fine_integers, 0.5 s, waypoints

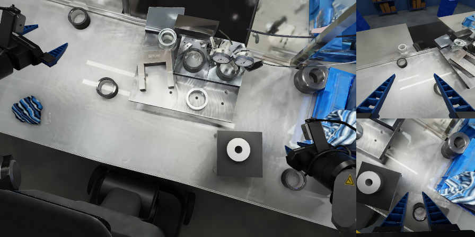R 336 -459 153, 30 17 -94, 55 -84 3, 36. L 433 325 230, 78 -20 -59, -26 -96 -3, 101. Camera 225 -126 881, 13 4 -99, 28 -96 0
33614,-45939,15331,-28951,-8692,-5302,3558,43297,32533,23017,26904,-3754,13747,10100

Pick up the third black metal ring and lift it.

26543,-57281,7329,-28894,-10447,-2574,3459,43297,32533,23017,26904,-3754,13747,10100
